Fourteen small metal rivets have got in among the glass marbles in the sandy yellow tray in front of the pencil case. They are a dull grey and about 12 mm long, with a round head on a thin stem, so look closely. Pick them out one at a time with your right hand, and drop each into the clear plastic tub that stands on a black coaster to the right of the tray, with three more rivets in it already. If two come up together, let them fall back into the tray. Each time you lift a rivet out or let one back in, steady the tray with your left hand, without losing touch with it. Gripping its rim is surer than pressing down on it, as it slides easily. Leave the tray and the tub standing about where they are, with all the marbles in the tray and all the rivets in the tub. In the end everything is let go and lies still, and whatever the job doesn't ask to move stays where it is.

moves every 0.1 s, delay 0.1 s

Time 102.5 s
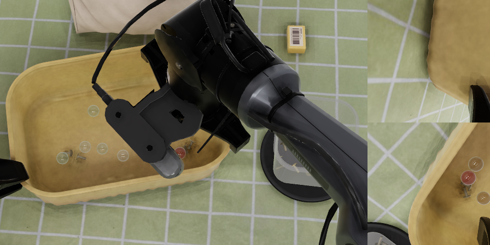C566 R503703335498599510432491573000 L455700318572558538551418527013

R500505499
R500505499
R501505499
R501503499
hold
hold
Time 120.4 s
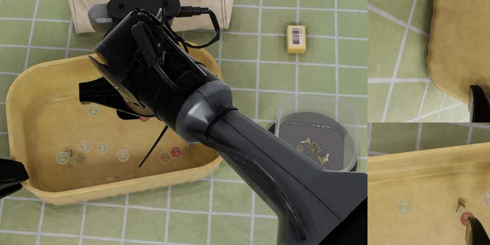C566 R490706342499597525600499507019 L455700318572558538551418527013

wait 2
R496502501500495500505
R493503502499490499505
R491505503498486499500
R491508502496485498500
R491511501495483498500
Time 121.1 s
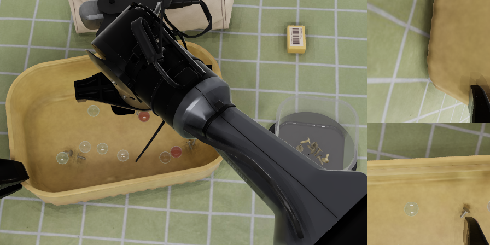C566 R488706344497597526599499515023 L455700318572558538551418527013

R491513500495481498500
R493517499496486499500
R496522498497492500500
R497524498498497500500
R496525499
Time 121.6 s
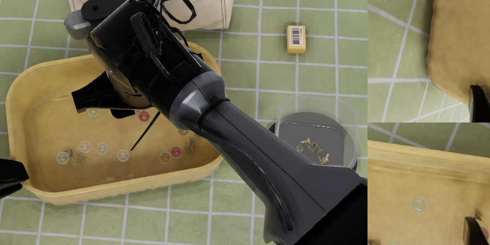C566 R486710344495598521595498532023 L455700318572558538551418527013

R497520499499499501495
R497515498499499501495
R498510498499499501491
R498508498499499501491
R498507498499499501492
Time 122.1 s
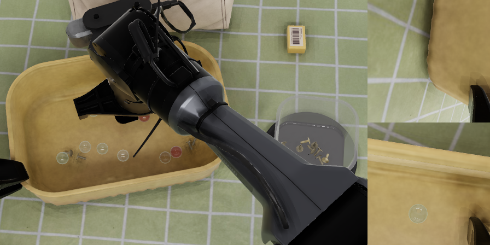C566 R486714344495598521594498533014 L455700318572558538551418527013

R498506498499499501494
R498505499499499501495
R499504498499499500495
R499504498499500500495
R500504498499500499495
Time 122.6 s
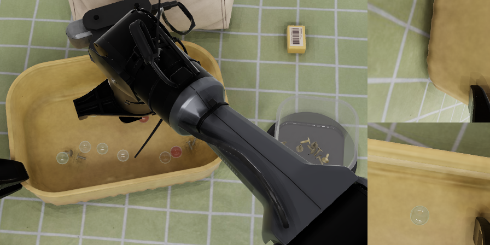C566 R486715344494598521594499533007 L455700318572558538551418527013

R500498498499500499506
R500492498
R502471497500500501500
R504450497502500502500
R517436495503500502500
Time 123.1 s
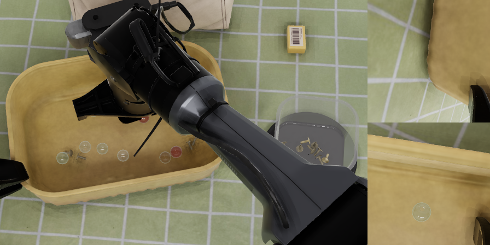C566 R486713343494598519594499533007 L455700318572558538551418527013

R530430493503500501500
R527452495
R517475497
R507491498
R503496498
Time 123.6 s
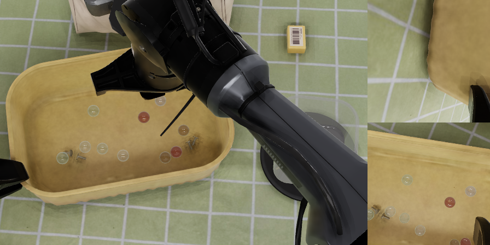C566 R493694342492597522594500533007 L455700318572558538551418527013

R502495498
R502495499
R501495500
R500495500
R500497501
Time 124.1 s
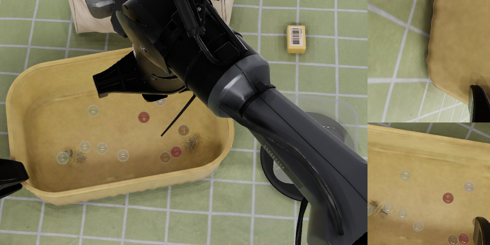C566 R493694341493597521594500533007 L455700318572558538551418527013

R500498501
hold
hold
R499498501
hold
hold
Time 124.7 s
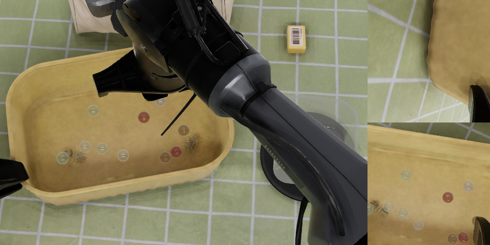C566 R493693341493597521594500533007 L455700318572558538551418527013

hold
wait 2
R513501497499493499500
R527502493499486497500
R537503491499481496500
R538504492499480496500
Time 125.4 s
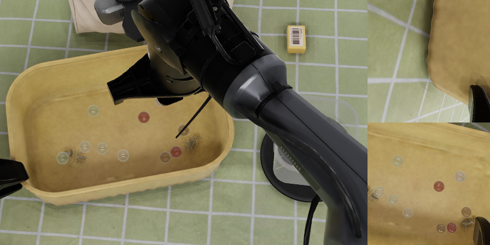C566 R499693339494598520591497542007 L455700318572558538551418527013

R537504491498479496500
R536504491498479497500
R537504490498479497500
R537505490498479497500
R537505490498479497500
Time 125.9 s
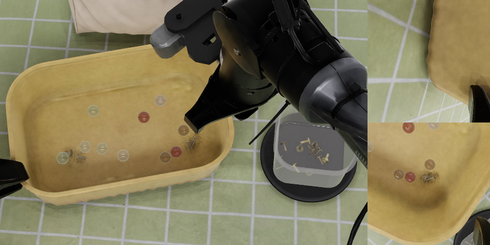C566 R514693335495599515576494565007 L455700318572558538551418527013

R537505490498479497500
R536508490498479496500
R536511489498479496500
R527520491498481497500
R520528494498483498500
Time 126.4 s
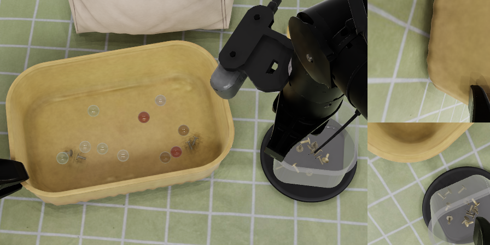C566 R531694330498599510550492586007 L455700318572558538551418527013

R510530497499490500500
R503529499500496501500
R500523499500500501514
R499519499499501501505
R499510498
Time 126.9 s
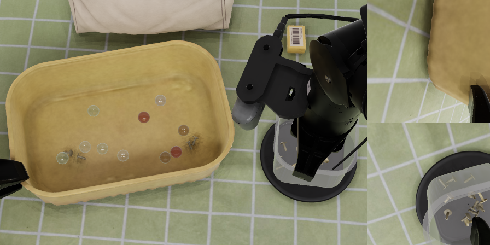C566 R535702329498599510538492592013 L455700318572558538551418527013

R499503498
R497491498499498500500
R494479498499494499500
R488478499499487497495
R484481500500482495495
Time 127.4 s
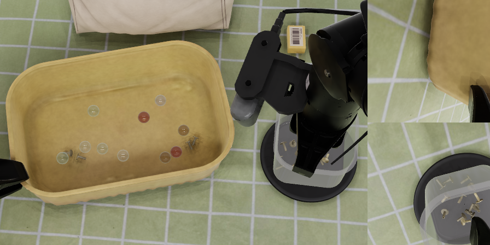C566 R535700330498599510537491593012 L455700318572558538551418527013

R481490500500479494495
R481497501500478493495
R480503501499477493500
R480505502499477493500
R480505502499477493500
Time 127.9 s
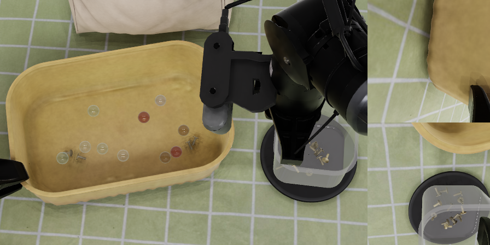C566 R527694332502599512505488599000 L455700318572558538551418527013

R480505502499478493506
R480505502500478493500
R479505502501478493500
R479505503502477494500
R479505503502477494500
